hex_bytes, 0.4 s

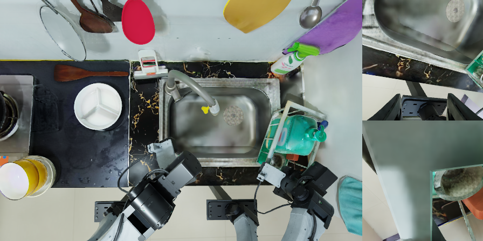R 390 757 -148, 19 98 7, 40 -14 91, 3. L 23 623 -88, 33 93 15, 84 -36 40, 42. Camera 873, 2 100 8, 100 -2 0

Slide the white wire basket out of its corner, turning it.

8067F97FC80B818807FFF80080080080080080093B
